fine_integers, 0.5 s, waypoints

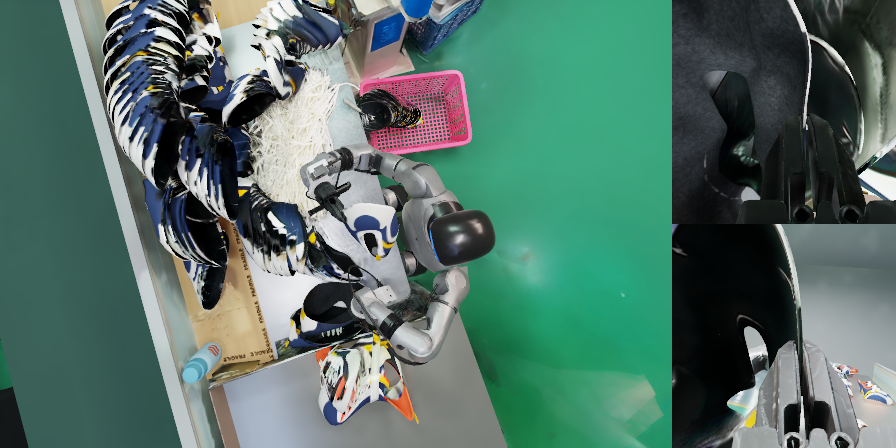R 237 -102 380, -25 79 56, 97 21 14, 3. L 274 183 99, 23 39 -89, -28 91 32, 4. Camera 263 -59 1322, -1 -4 -100, -96 28 0
23699,-10214,37982,-5537,-9077,-13009,289,27405,18287,9904,-3433,27885,5257,354

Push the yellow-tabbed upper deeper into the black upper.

23702,-10218,37970,-5544,-9076,-13017,0,27440,18072,10965,-3634,27615,6758,0
